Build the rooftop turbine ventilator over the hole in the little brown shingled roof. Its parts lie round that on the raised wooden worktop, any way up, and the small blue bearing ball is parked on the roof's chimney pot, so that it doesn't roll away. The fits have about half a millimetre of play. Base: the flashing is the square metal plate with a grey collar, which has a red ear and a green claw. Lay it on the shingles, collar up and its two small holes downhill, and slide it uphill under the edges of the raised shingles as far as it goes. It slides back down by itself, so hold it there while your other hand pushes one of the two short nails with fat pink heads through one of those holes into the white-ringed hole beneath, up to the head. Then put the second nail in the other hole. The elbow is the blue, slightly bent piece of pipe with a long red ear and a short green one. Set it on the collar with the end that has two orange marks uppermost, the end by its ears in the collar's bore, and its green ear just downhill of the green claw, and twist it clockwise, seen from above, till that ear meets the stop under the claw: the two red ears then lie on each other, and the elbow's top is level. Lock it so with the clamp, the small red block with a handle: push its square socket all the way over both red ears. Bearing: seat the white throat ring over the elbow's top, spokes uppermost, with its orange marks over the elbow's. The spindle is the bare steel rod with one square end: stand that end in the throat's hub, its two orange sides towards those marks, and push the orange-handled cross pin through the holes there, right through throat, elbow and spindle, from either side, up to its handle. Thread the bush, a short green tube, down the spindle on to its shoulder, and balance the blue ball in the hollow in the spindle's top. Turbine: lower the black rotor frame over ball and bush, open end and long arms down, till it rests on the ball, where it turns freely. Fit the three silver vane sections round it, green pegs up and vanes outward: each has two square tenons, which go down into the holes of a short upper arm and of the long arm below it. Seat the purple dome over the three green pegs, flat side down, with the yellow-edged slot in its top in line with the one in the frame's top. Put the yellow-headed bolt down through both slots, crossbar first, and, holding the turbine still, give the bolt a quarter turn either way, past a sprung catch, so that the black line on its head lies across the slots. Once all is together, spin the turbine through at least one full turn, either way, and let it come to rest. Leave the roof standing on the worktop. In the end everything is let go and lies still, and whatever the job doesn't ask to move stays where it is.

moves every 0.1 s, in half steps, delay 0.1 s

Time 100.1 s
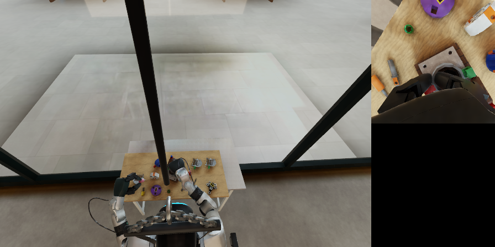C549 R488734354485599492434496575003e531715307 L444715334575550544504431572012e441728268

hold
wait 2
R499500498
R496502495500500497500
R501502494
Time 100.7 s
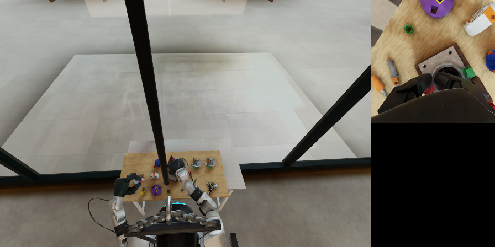C549 R488734354485599493435496576003e531715306 L444715334575550544504431572012e441728268

R503502495
R503500498
R500500500500500500500
hold
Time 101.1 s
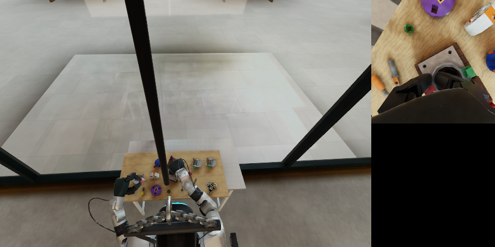C549 R488734354486599494435495576003e531715306 L444715334575550544504431572012e441728268

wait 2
R498500497
R497502492502502499500
R498502494
R496504495
R499502498
R498502501
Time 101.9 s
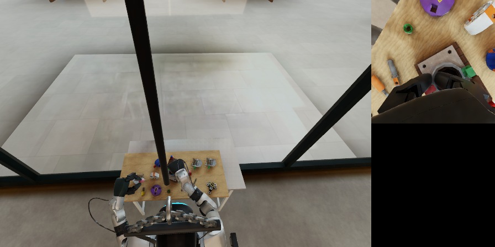C549 R488734354486599496435494576003e531715306 L444715334575550544504431572012e441728268

R500500503
R502500506
R502498506
R503498508
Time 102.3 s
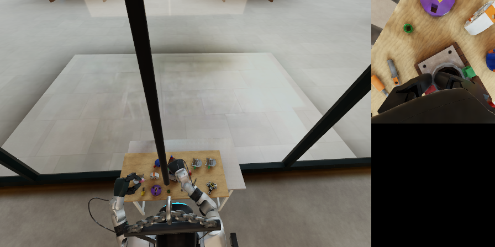C549 R488734354487599495435495576003e531715306 L444715334575550544504431572012e441728268

R503498510500502500500
R500500500500500500500
R500500500
hold
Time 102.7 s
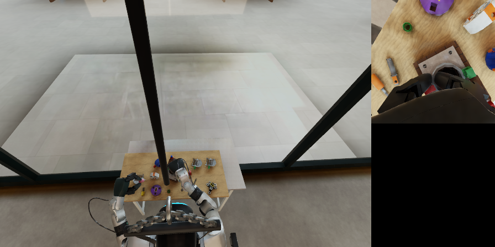C549 R488734355487599495435495576003e531715307 L444715334575550544504431572012e441728268

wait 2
R498502497497502500500
R495502494496504498500
R494504489
R493508485
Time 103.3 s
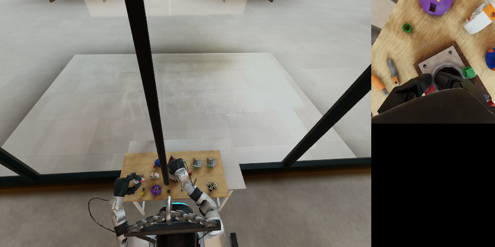C549 R488734355487599495436496577003e530715306 L444715334575550544504431572012e441728268

R491510479497498500500
R489510476
R492510481501496502500
R494508482
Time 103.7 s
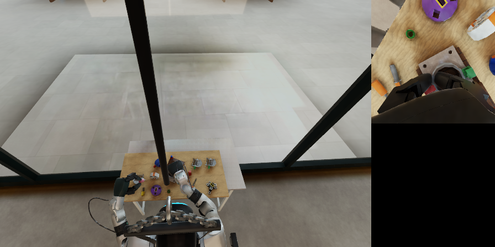C549 R487735351487599494435496576003e530716305 L444715334575550544504431572012e441728268

R492508483
R493508485
R496508488
R497506492
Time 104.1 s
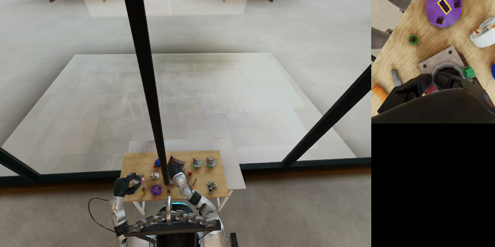C549 R486736349487599495435495576003e530718304 L444715334575550544504431572012e441728268

R497490492
R494478487
R496480488
R496488495
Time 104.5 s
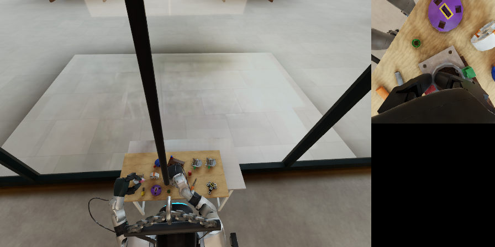C549 R485734347487599494435496576003e530718304 L444715334575550544504431572012e441728268

hold
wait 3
R502504503
R506508508502500499500
R506508508
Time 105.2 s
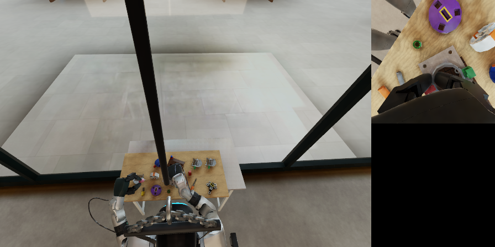C549 R485733347487599495435495576003e530718304 L444715334575550544504431572012e441728268

R507512509
R510514510500502497500
R509514508
R508512507
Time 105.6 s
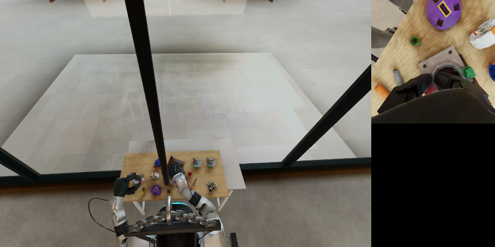C549 R486735349488599497435495576003e530717304 L444715334575550544504431572012e441728268

R505512503
R505508506
R507504509
R507504509
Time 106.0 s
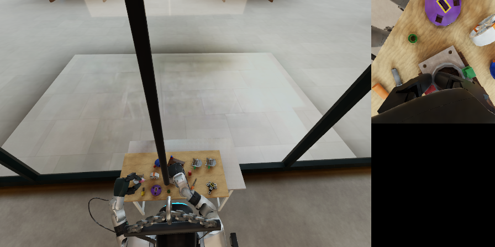C549 R486736350489599497435495576003e530717304 L444715334575550544504431572012e441728268

R507500509
R506500508
R506498508
R505500509
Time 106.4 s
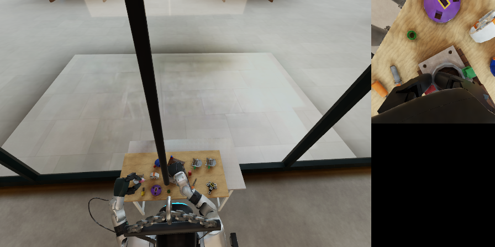C549 R487735351489599497435495576003e530717305 L444715334575550544504431572012e441728268

R505500509
R505498509
R506498508
R507498509
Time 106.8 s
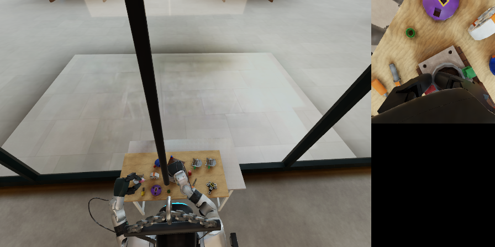C549 R487735352489599496435496576003e530716305 L444715334575550544504431572012e441728268

R506498511
R505498509
R503500508
R503500508
